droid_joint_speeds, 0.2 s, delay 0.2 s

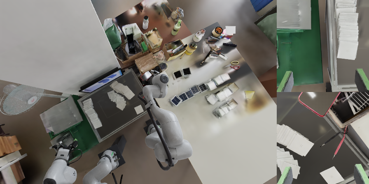R joints -5 -14 -18 -133 12 125 11, 472 -466 296, 20 18 -96, -60 -75 -27, 91. L joints 6 -62 7 -161 2 126 10, 344 373 380, 45 1 -89, 3 -100 0, 91. Camera 319 -275 1364, 13 -7 -99, -49 -87 0

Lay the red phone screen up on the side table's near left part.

[-0.09, 0.55, -0.08, 0.49, 0.33, -0.29, 0.17, 0.00, 0.00, 0.00, 0.00, 0.00, 0.00, 0.00, 0.00, 0.00]
